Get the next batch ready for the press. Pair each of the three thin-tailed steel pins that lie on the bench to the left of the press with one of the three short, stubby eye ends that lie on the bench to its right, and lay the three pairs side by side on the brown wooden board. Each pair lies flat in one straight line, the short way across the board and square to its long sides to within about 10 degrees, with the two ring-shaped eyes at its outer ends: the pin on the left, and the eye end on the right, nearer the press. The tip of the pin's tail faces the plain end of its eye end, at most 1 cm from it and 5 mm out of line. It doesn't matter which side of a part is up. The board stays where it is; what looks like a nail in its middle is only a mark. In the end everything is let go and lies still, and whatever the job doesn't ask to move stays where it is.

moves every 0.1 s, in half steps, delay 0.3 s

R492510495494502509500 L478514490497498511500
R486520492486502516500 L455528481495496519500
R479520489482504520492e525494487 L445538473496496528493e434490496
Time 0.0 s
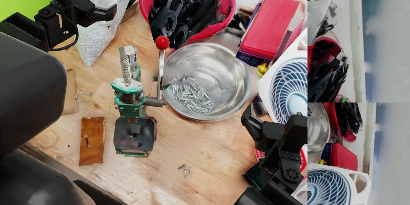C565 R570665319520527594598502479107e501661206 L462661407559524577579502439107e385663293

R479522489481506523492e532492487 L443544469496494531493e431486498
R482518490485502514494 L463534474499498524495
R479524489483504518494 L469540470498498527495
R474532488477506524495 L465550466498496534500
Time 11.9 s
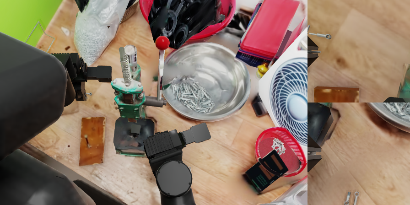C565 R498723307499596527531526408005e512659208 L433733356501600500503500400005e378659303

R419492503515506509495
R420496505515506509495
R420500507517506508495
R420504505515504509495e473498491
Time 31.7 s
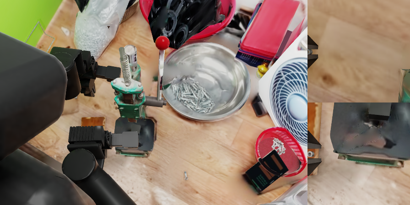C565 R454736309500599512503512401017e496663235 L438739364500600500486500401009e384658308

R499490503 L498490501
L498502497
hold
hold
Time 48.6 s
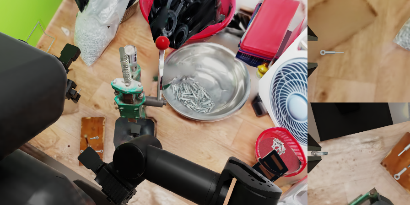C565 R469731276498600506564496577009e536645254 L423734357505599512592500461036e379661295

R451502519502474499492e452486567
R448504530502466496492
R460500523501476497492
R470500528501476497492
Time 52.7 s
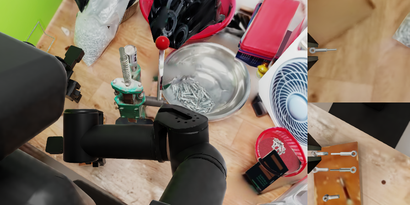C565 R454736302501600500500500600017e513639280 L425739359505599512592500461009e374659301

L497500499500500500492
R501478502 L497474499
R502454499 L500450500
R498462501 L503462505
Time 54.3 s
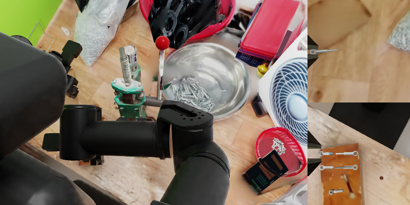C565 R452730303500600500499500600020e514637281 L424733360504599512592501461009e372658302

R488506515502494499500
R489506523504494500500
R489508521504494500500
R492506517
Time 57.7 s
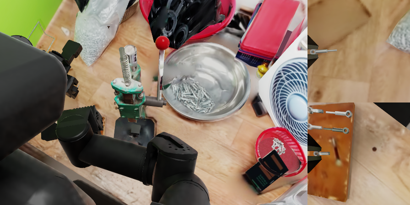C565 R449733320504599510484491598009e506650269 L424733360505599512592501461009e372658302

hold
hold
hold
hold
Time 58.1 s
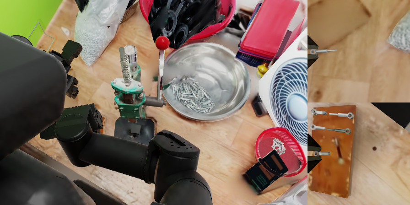C565 R449732320504599510483490598009e507650269 L424733360505599512592501461009e372658302

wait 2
R508498490500508500492
R518500480501516502492
R522502470499518503492
R520502468499518503492
R508508483501512502492
R499516494e492516476
R496516498e490514480
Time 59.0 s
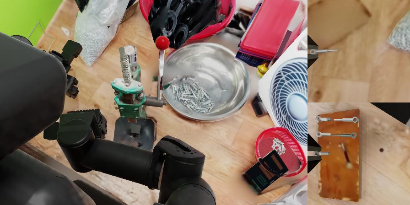C565 R454732316505599511495490599009e509651266 L424733360505599512592501461009e372658302

R497516492
R498510497
R500506500
R497504499499500503514
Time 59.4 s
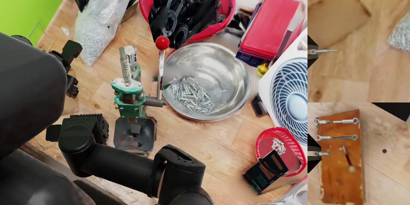C565 R454734315504599511497489599009e509653263 L424733360505599512592501461009e372658302

R497502499499500503509
R499502498498500501506
hold
hold
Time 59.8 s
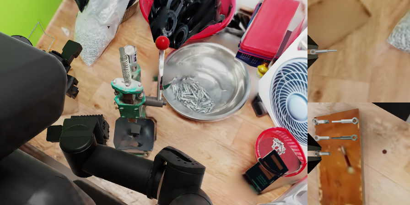C565 R454735315504599511497489599017e508654262 L424733360505599512592501461009e372658302

hold
R499476498
R499452498
R501464506
R503488505
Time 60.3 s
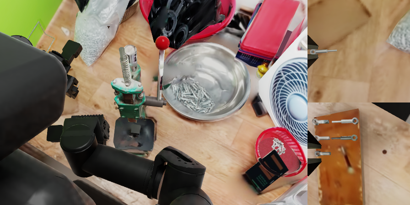C565 R453734314503599509498491600017e509653262 L424733360505599512592501461009e372658302

hold
hold
hold
hold
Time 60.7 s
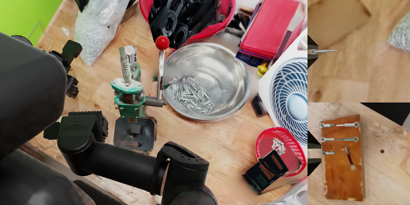C565 R453729315503599510497490599017e511652263 L424733360505599512592501461009e371658301

R515492474 L501500471504506495492
R527486448 L502500442509512488492
R521492459 L494504445505510492492
R522492460498500501511 L490506443506510494492e437480466
R531486451498500501511e537506458 L498502440511514488492e425472459
R539486438497500499507e545508447 L491508421513518490492
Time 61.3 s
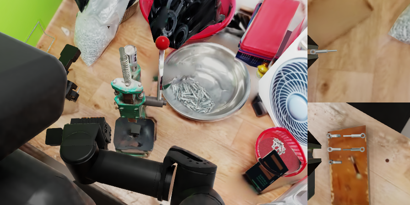C565 R457728308503599510497490599017e516652260 L425732353511598516590497457009e364656296

R539492434496500500510 L493506420514518489492
R543494436497500502509 L494504422516520488492
R537496446497500502506 L492506430511518491492
R539496450497500502510 L491506433513518490492
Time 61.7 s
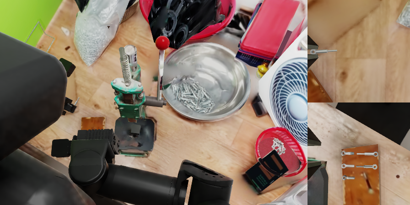C565 R464724298504599510497491600029e524652253 L426732343523594526585494448009e352651288

R544496449497500502509e540494435 L493502439519520488492
R534500460496500500506e525500442 L491504444510516494492
R531506459496502500508 L492504449513516494492
R539504460497500502507 L496498455524522490492
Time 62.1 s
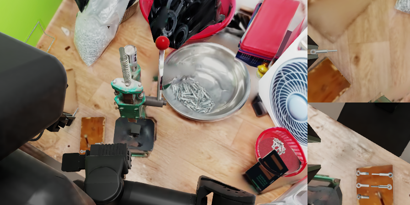C565 R473723288503600508497492600042e533651244 L425731333535587535577495436009e341643281

R544508457494500501505 L493504443524526492492
R539508464 L490508450522526498492
R530508469497500502500 L494504464522526501492
R526510470 L496502474524526504492
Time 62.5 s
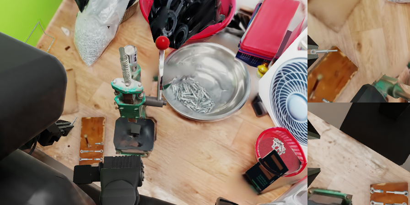C565 R481724280502600504497496600049e539649234 L425730326545578543566502425009e335637278

R521508477497502502500 L499502484521526511492
R515508479 L504502488518526514492
R510504489 L514496496513528520492
R505504492 L517496497507526526492
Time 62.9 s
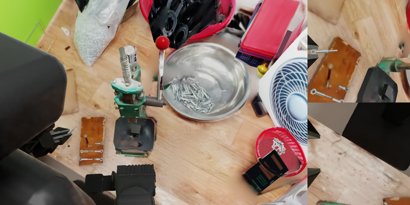C565 R486726274501600502497498600050e544645228 L424731320551573546551518416009e333634280

L524490501502526527492
L528492499498524527492
L531490500494522528492
L535490495491520527492
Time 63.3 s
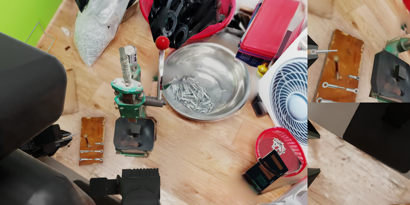C565 R488727273501600502498498600050e545644226 L426732319545580540529529409009e335636285

L537488498490516522492
L534490498490514518492
L528492499492512514492
L523494500493510511492
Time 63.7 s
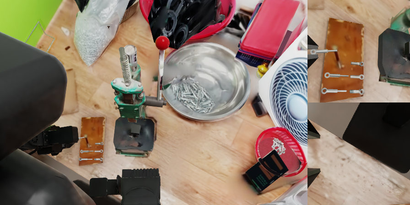C565 R488727273501600502498498600050e545644225 L429732317531591528509526404009e342642292

L521494496491508512492
L520496495490508514492
L521496496490508511492
L515496502496506505492
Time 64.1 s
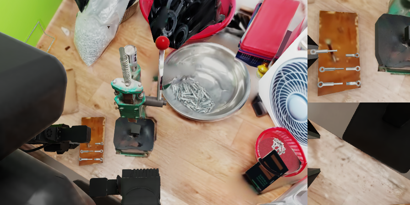C565 R488727273501600502498498600050e545644225 L432731315522596519500520402009e350647299

L509498504
hold
hold
hold
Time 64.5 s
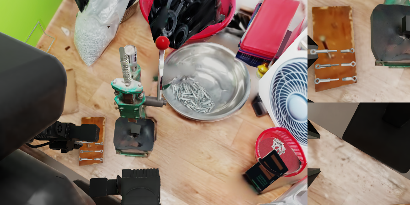C565 R488727273501600502498498600050e545644225 L435731315518597514495515401009e355650303

hold
L500504500500498500492
L499508503500494500492
L499514503
L499518498
L499516498
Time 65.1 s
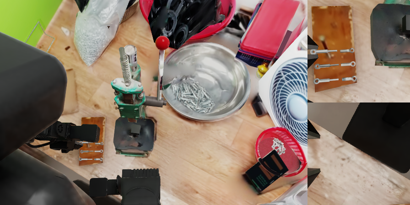C565 R488727273501600502498498600050e545644225 L435731315518597514496515401009e356650303

L499514498
L499508498
L500504500
L500502500502500499514
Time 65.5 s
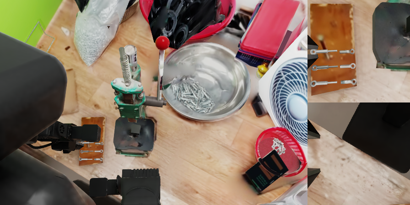C565 R488727273501600502498498600050e545644225 L435734315518597514497515401009e356650302

L500502500500500500509
L497502499500500500506
hold
hold
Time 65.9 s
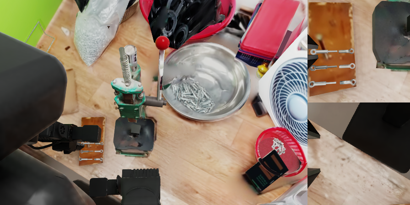C565 R488727273501600502498498600050e545644225 L435735315518597515497515401017e356651302

hold
L500476500
L500452500
L504462502
L502486503
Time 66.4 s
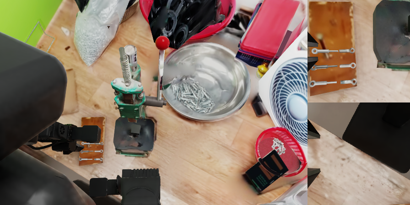C565 R488727273501600502498498600050e545644225 L434734315518597514497515401017e356650302

hold
hold
hold
hold
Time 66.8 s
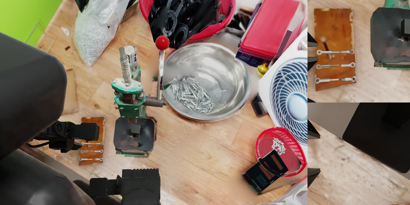C565 R488727273501600502498498600050e545644225 L435729315518597515497515401017e354649302

L477490486499500498513
L455484474498502497513
L448486466498502497509
L465492477
L473490479497500502521
L476486484497500502521
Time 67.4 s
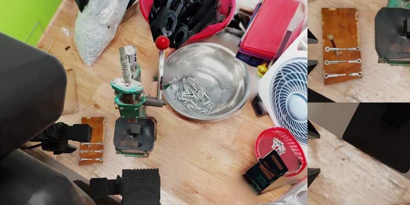C565 R488727273501600502498498600050e545644225 L429726312521597514497515401029e349646301

L475488487497500502514
L479490489
L482492490497500502500
L485494491
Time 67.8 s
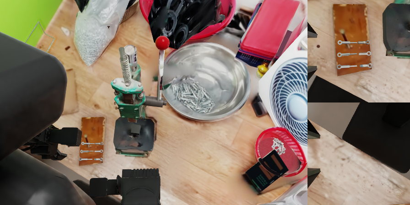C565 R488727273501600502498498600050e545644225 L424724308520597512497513401049e344642299

L486494492
L488494491497500502500
L489494493e494490509
L492494495
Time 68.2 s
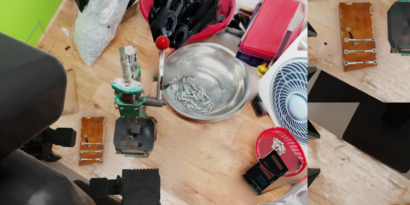C565 R488727273501600502498498600050e545644225 L421723307519598511497512401049e341640299

L498496504
hold
hold
hold
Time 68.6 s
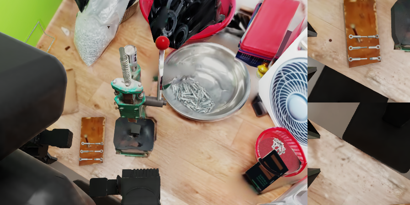C565 R488727273501600502498498600050e545644225 L419722306518598510496510401049e340639300

hold
hold
hold
hold
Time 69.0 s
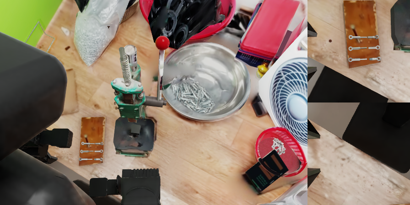C565 R488727273501600502498498600050e545644225 L419722306518598510496510401049e340639300

hold
hold
hold
hold
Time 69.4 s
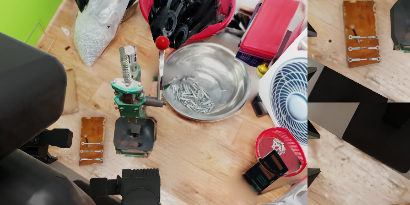C565 R488727273501600502498498600050e545644225 L419722306518598510496510401049e340639300

hold
hold
hold
hold
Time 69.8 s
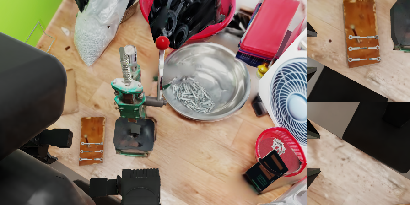C565 R488727273501600502498498600050e545644225 L419722306518598510496510401049e340639300

done
